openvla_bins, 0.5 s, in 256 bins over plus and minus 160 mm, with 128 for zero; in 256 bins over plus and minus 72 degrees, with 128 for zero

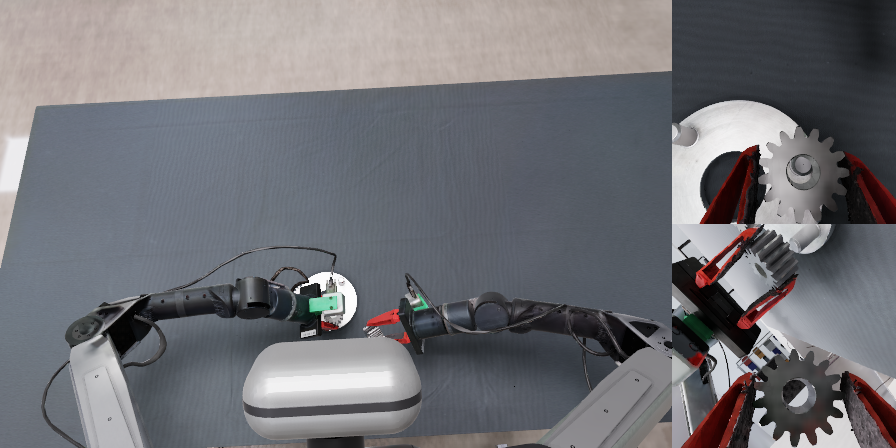R 85 220 1068, -89 25 38, 40 82 41, 42. L -7 199 1146, 65 27 71, 4 92 -39, 42. Camera 1193, -2 -39 -92

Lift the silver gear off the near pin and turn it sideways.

128 128 128 128 128 128 68 129 131 134 128 128 128 69
